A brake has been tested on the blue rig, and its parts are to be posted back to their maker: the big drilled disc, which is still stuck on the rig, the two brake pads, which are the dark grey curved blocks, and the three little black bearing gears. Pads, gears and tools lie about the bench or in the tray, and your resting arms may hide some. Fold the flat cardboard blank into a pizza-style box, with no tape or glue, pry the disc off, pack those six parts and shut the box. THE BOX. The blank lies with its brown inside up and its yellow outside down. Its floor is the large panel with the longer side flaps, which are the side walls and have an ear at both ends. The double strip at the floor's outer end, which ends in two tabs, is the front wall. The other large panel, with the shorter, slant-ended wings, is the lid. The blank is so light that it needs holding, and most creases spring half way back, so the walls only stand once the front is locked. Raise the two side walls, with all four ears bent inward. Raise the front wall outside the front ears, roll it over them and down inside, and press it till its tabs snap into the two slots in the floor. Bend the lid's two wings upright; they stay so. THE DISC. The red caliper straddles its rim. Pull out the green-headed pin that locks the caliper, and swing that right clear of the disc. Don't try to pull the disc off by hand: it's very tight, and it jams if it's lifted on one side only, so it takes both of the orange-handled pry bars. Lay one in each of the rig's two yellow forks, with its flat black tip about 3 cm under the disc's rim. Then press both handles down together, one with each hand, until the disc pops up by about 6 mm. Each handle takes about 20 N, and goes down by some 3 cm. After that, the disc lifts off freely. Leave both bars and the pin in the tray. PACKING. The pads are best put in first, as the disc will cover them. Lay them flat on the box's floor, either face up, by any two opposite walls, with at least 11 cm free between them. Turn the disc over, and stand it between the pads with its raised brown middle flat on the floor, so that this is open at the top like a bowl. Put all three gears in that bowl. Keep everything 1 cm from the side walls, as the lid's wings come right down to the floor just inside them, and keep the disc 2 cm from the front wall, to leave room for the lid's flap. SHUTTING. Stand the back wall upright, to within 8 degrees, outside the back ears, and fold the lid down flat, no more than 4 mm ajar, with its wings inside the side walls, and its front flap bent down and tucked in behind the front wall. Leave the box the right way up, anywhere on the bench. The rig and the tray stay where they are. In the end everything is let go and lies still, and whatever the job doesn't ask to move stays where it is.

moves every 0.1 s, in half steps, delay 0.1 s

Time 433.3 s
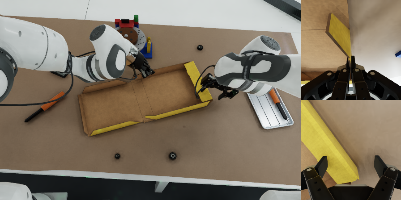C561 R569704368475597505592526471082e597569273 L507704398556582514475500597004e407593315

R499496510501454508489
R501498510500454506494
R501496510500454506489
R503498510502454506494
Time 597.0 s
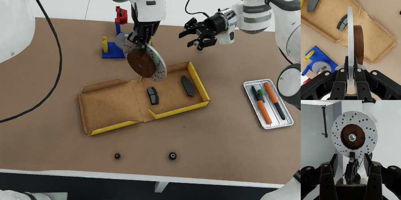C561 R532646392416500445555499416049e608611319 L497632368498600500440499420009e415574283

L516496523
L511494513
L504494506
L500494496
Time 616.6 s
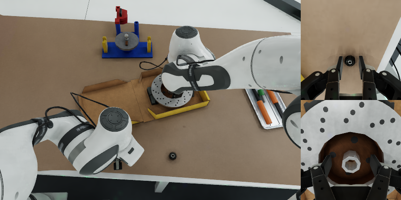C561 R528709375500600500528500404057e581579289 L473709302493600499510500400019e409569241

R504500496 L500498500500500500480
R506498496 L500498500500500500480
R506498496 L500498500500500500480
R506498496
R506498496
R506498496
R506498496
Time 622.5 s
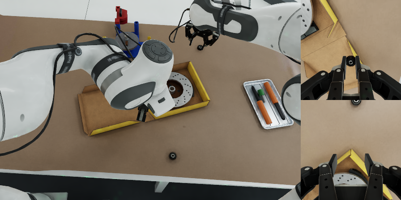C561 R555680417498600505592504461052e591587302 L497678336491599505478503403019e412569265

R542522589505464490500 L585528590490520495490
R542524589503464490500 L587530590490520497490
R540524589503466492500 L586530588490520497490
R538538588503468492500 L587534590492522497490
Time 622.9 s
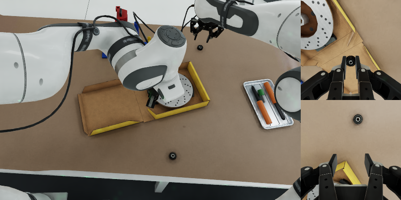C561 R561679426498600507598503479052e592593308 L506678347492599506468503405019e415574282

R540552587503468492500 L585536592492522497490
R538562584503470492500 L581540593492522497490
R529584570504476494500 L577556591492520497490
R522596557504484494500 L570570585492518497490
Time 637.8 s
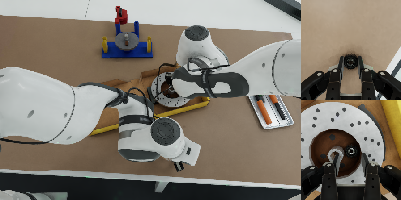C561 R536701373502600509599500484042e587573281 L527709303520598508536500407028e423576282

L496500498
L496500498
L496500498
L496500498
R502452502500498500500 L496474498
R504406504500496500500 L496450498
R519386511502480502500 L496424498
R533378510500464504500 L490402505
R545402507500450506500 L481392511506502506490
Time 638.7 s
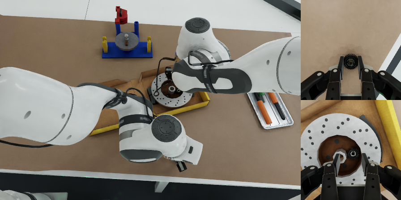C561 R535690378500599512600501490042e588572279 L530704301522597504536495407028e421575279

R555430506500446506500 L473390512509502507490
R555458508500444506500 L470396508511502507490
R553474506498444506500 L470406504508502505490
R549480507499442508500 L472420502508502505490
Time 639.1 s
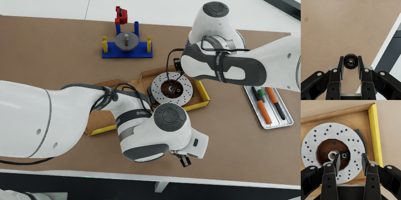C561 R542683382496599514599502514042e590570275 L530692302522597505536496407028e418571271

R545478511501442510500 L472430502506502506490
R541474515503442510500 L474442500504502506490
R539472519505442510500 L476450498504502506490
R533474516505448510500 L476464526502500506490
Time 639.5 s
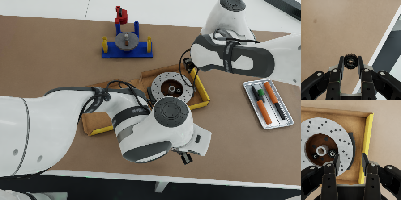C561 R550681386490599512590504544042e592570275 L529684303522597506536498407028e415570264

R529476512503454510500 L476474556502498506490
R525478510503458510500 L476480584
R514482503501468508500 L479484572
R514484503499468508500 L485490575500500504490
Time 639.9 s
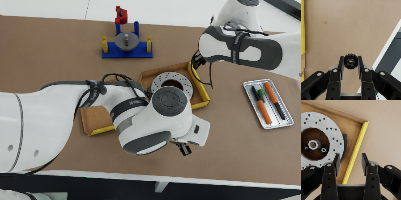C561 R554679389486598513580504560042e593570275 L528682311521597508539499408028e415570264

R514486503499466508500 L491496575500500504490
R517486507497462510500 L492498585498498504490
R514488505497470510500 L495500569
R515490507497470510500 L495500571
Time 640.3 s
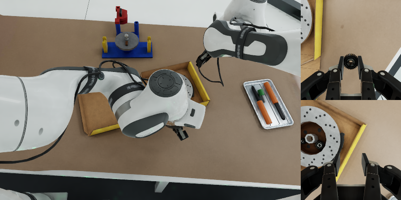C561 R557678391483598513571503571042e594570276 L526681323521597510541500409028e415570269

R515490509497468510500 L497498574498500504490
R515488511497462510500 L496496586498500506490
R511488507497470510500 L497494568
R511488509497468510500 L497494572498500504490
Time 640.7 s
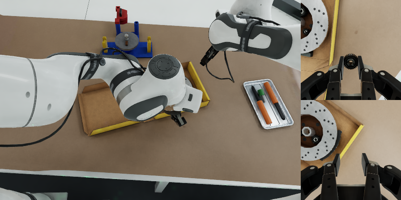C561 R561677394481598511560503580042e595571278 L526682334521597510543500410028e416572277

R511488509497466512500 L497494576498498504490
R515488511497462512500 L496492586
R511488507497470512500 L497490568
R511488509499470512500 L499492570498498504490
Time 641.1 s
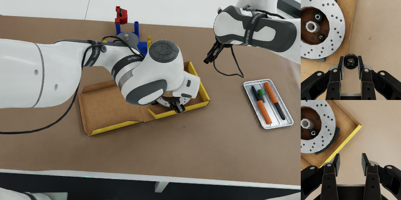C561 R564676396478597508548503588042e596572280 L525683346520597510545500411028e417575284

R511488509499466512500 L499492574
R513486511499462512500 L498490586498498504490
R509486507497468512500 L499488568
R509486509497468512500 L499490572498500502490
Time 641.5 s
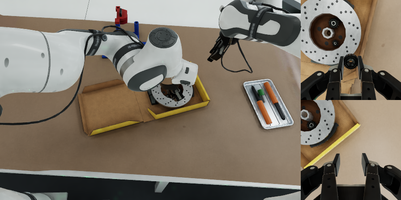C561 R568676398476597506535503593042e597573282 L525683358519598511548500412028e418578291

R509486511499466512500 L501490576498500502490
R511484513499462514500 L500488586
R507484510499470514500 L501486568
R509484511499466514500 L503498568498502502490
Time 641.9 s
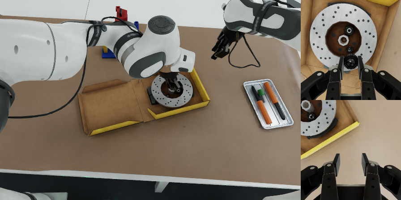C561 R571675401475597503520502598042e599575286 L524684371519598511551500414028e419583298

R511482513499460514500 L503510566498500502490
R511482513499460514500 L502514562
R513482515499460514500 L505526546
R511484515499464514500 L508530528
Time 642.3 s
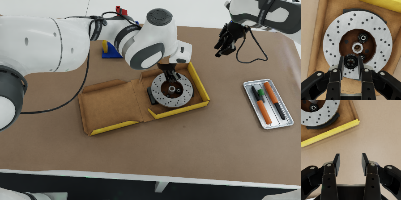C561 R574674403473596500506502600042e600576288 L523688380519598511553499415028e420587304

R509484513499466514500 L509528513500504504490
R505484510499470514500 L509520509
R500484506499474512500 L509506509
R500484504499474512500 L509498507
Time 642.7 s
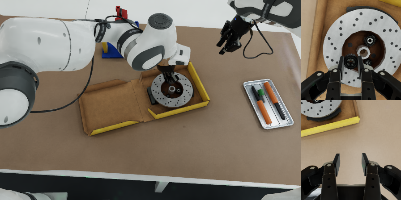C561 R577673406472596497493501600042e602579292 L523695382517598509552499415028e422591308

R500484504499474512500 L509496507
R504482504499474512500 L508496505
R506482504499472512500 L508498505
R506484506499472512500 L508498505
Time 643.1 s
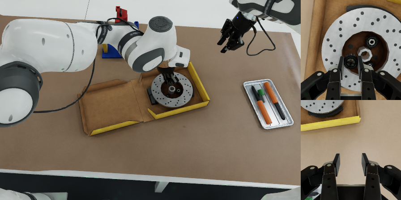C561 R579673408470595495484501599042e603580294 L523698382517598509552499415028e423592309

R504484504499474510500 L506498504
R500486502499480510500 L506492504
R496486498499486508500 L506486504
R496488494499488508500 L506480504
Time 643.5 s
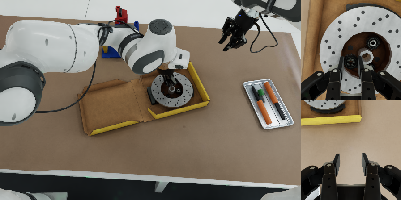C561 R580672409469595493477500597042e604582297 L524701382517598509552499414028e424593310

R495486490499490508500 L506478504
R495486488498490506500 L506478504
R495486488498490506500 L504480504
R495488492498492506500 L500482502
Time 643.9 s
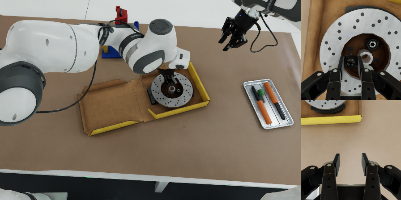C561 R580672409469595492474500597042e604582297 L525700383518598510551499414028e424594310

R496492494498494504500 L496488500
R496496498 L494492498
R496500500 L492494497
R496502500 L492496497
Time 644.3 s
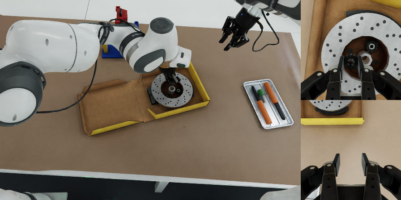C561 R580670408468594490472500596042e605582297 L525699383519598511551499414028e424593309

R496502500 L492498495
L492500495
L491502493
L493502492
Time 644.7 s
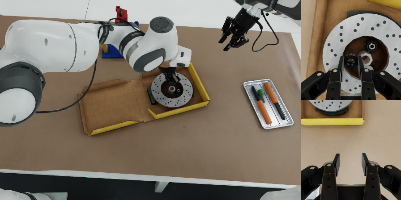C561 R580671408467594490472500596042e605582297 L525698384518598511552500414028e424593309

L494502494
L496500496
hold
hold
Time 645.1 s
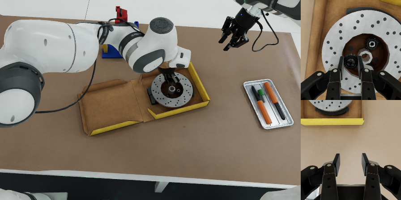C561 R580671408467594490472500596042e605582297 L524698383518598511552500414028e424593309

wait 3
L504512500
L504524500
L504524500
L508520501
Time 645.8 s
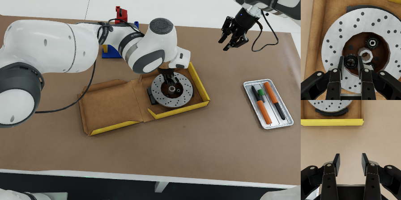C561 R580671408467594490472500596042e605582297 L523699382517598510552500414028e424592309

L512514505
L513510507
L515510507502502496516
L513510507502502496516
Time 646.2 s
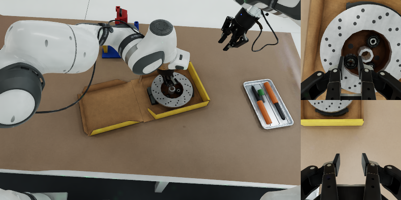C561 R579671408467594490472500596042e605582297 L523700382516598510552500414028e424593309

L515510507502502496516
L513510507500502496509
L510510505
L506506506
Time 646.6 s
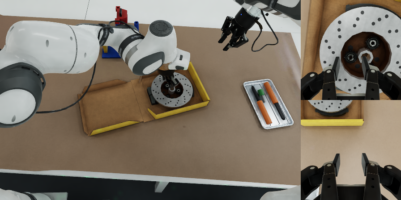C561 R579671408467594490472500596042e605582297 L524701382517598511551500414044e424593309

L506502506
L504496506
L502494506
L502496502
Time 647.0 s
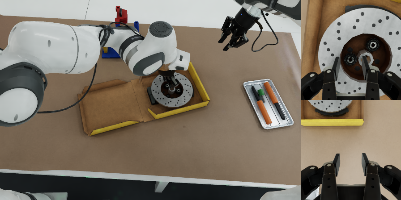C561 R580671408467594490472500596042e605582297 L525702383518598511552500414044e424594310

hold
R477502484 L498470498
R453504465 L498442496
R434506449 L498414494
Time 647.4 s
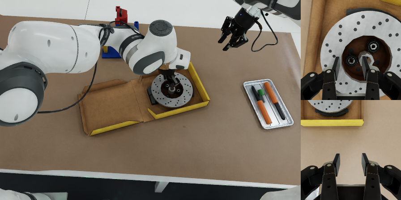C561 R577671408466594490471500596042e604582297 L526700384519598511551500414044e424593309

R448504452 L491422491
R446502444 L481414483
R443500436504506498500 L474410478496500500500
R435502428504506498500 L468404474
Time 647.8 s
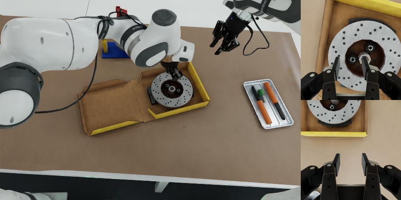C561 R569672403466593488470501595042e602580294 L527690385519597513551501414044e423592308

R428504423504506498500 L450416467496504496460
R426504421504506496500 L431430461497508492460
R428504421504506496500 L415448454497512490460
R430504423504506496500 L396470449499512488473
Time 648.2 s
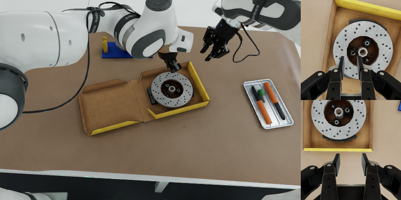C561 R558673394465593488470501595042e599576288 L524679385523597511548499412018e419586303

R430504423504504496500 L386484444501514486489
R432506425504504496500 L377492441503514486500
R454504443504506496500 L400498449503508492500
R454504443504506498500 L396498449505508492500
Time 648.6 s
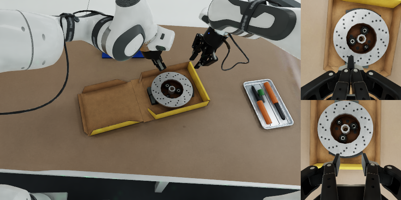C561 R546673385466593488470501595042e596573282 L512675381533594508539494408000e411579295

R452504441504506498500 L398496447505508490500
R441506436504506498500 L390496446505512488500
R456504447506504496500 L403498457506506494500
R452504443506504496500 L399498457508506493500
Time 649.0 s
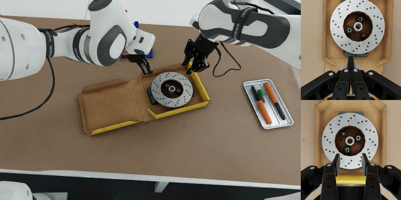C561 R538674379465593488470502595042e594571279 L501675377541591505531491405000e408573285

R450504439506504496500 L400496453507506491500
R441504434506506496500 L392498450507510487500
R456504447506506496500 L405498457506506494500
R454504445506506496500 L399496455504506494500
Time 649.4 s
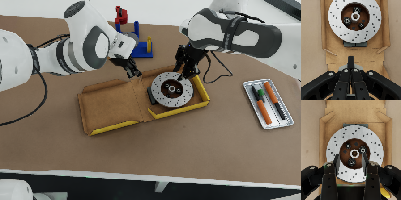C561 R529675372466593488470501595042e592570275 L491675373548588505524492403000e407570275

R452504443504506498500 L398490451503508490500
R443504436504504498500 L390490448503512486500
R458504449506504498500 L409492454501508490500
R454504445506504496500 L408490452501506490500
